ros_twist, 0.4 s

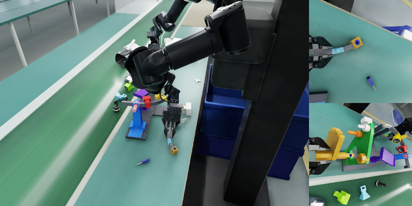R 403 -317 156, -17 65 -74, 99 8 -15, 20. L 196 190 34, -3 47 -88, 96 25 10, 12. Camera 52 989 788, 21 -79 -57, -97 -26 0

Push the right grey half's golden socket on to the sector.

right_twist: {linear: {x: 0.021, y: 0.023, z: 0.000}, angular: {x: 0.12, y: 0.14, z: -0.01}}
right_gripper: {position: 0.008}
left_twist: {linear: {x: 0.000, y: 0.000, z: 0.000}, angular: {x: 0.00, y: 0.00, z: 0.00}}
left_gripper: {position: 0.000}
